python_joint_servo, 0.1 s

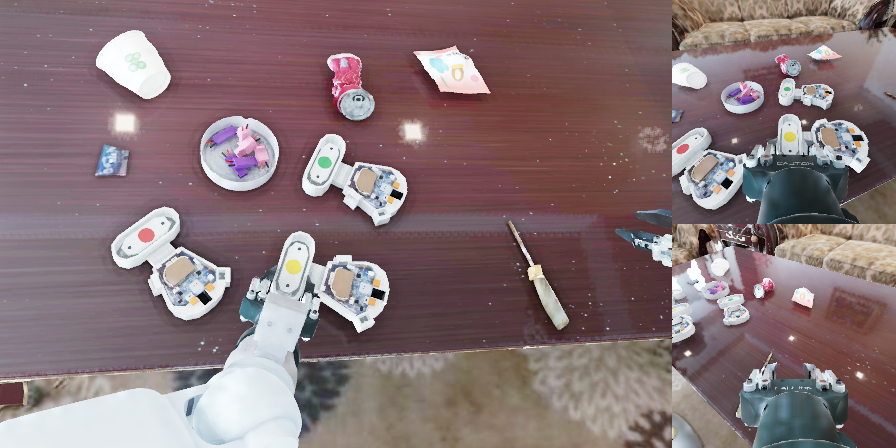R joints -5 2 -52 95 67 -11 -25, 488 -393 139, 58 40 -71, 57 -82 0, 45. L joints 11 -38 66 -117 -77 4 -51, 456 77 59, 72 -27 -63, -35 -94 0, 42. Camera 156 200 866, 41 -21 -89, -10 -98 19
right.servo_j([-0.084, 0.028, -0.914, 1.659, 1.172, -0.191, -0.435])
right.gripper.move(0.045)
left.servo_j([0.187, -0.664, 1.151, -2.043, -1.344, 0.071, -0.882])
left.gripper.move(0.042)

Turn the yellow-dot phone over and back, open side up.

right.gripper.move(0.046)
left.servo_j([0.215, -0.691, 1.170, -1.983, -1.315, 0.037, -0.854])
left.gripper.move(0.000)
